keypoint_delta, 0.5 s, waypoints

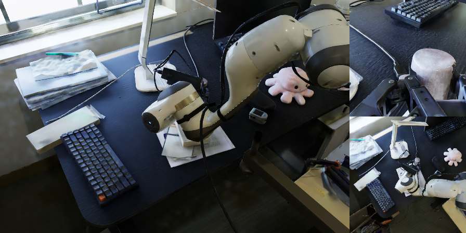R 97 726 913, 48 27 83, 87 -3 -50, 42. Camera 791, 0 70 72, 100 0 0

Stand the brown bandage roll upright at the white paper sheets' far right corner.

R493499489537489482467493521
